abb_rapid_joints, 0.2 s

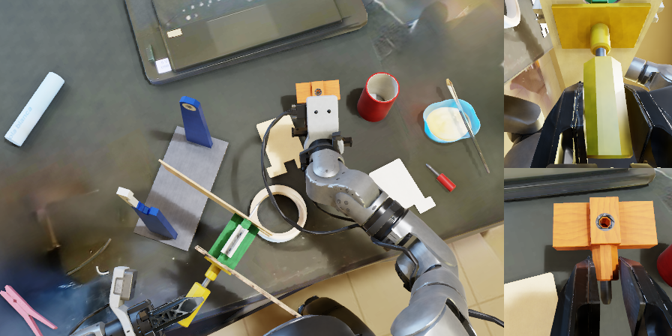R joints -29 -30 16 7 55 25 -52, 381 -259 64, 75 -44 -50, -46 -88 10, 18. L joints -29 60 -27 8 -84 67 -65, 192 72 140, -8 -100 3, -18 4 98, 26. Camera 96 35 979, 26 -15 -95, -49 -87 0
T_ROB_R: MoveAbsJ [-29.4,-29.9,16.0,7.3,54.8,25.5,-52.0], vmax, fine, tool0;
T_ROB_R: g_MoveTo 17.6;
T_ROB_L: MoveAbsJ [-28.5,60.0,-26.6,8.0,-83.9,67.1,-64.8], vmax, fine, tool0;
T_ROB_L: g_MoveTo 26.0;

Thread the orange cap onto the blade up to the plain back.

T_ROB_R: MoveAbsJ [-24.5,-32.3,22.3,2.8,45.2,18.6,-47.5], vmax, fine, tool0;
T_ROB_R: g_MoveTo 0.0;
T_ROB_L: g_MoveTo 0.0;
